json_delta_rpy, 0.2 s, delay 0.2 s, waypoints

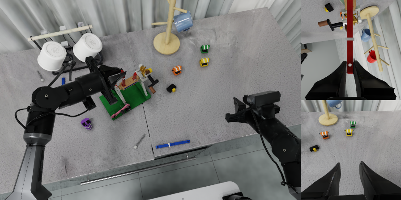R 327 -337 178, 82 0 -57, 0 -100 0, 32. L 465 31 251, 42 -83 -37, 91 36 23, 10. Camera 141 -2 759, 39 -7 -92, -20 -98 -1

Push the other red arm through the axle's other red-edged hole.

{"right": {"position": {"x": 0.4, "y": 0.9, "z": 0.1}, "rotation": {"roll": -0.3, "pitch": 0.1, "yaw": -0.1}, "grip": 0.33}, "left": {"position": {"x": 2.9, "y": 0.2, "z": -8.4}, "rotation": {"roll": 0.1, "pitch": 0.3, "yaw": -0.3}, "grip": 0.00}}
